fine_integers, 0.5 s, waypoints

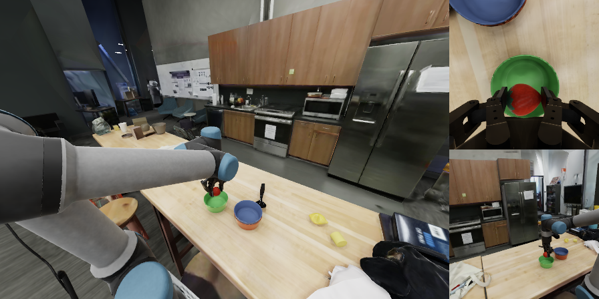R 397 57 99, 0 0 -100, -93 36 0, 44. Camera -36 -260 576, 77 46 -44, 50 -87 -5
39707,5732,9857,-17788,25877,8,4395

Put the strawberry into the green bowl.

39635,5809,6590,-17806,25897,51,381
